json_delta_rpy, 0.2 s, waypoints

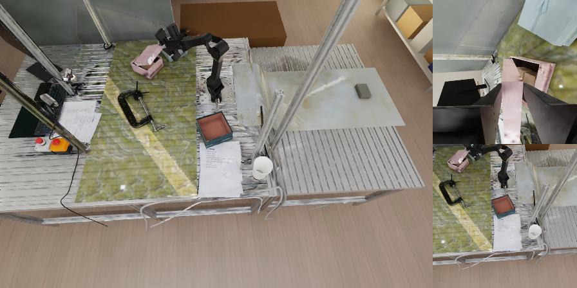R 335 -260 192, 74 -47 -47, -46 15 -87, 26. Camera 2 865 1084, 0 -45 -89, -100 0 0

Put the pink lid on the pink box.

{"arm": {"position": {"x": 14.3, "y": -9.5, "z": -12.6}, "rotation": {"roll": -3.9, "pitch": -5.2, "yaw": 0.5}, "grip": 0.22}}
